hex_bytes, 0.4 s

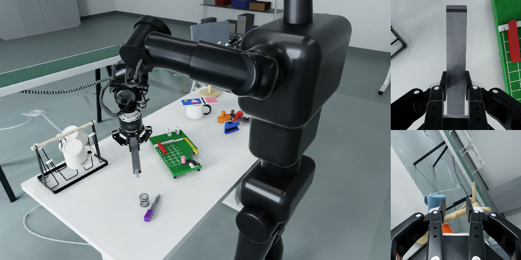R 136 430 1455, -91 27 31, 0 -76 65, 37. L -222 610 889, -6 97 25, 97 0 24, 26. Camera 704, 0 52 86, 100 0 0

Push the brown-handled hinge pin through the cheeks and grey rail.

7CE6E37D999479072A95F8EC9EC74783782075DFEC
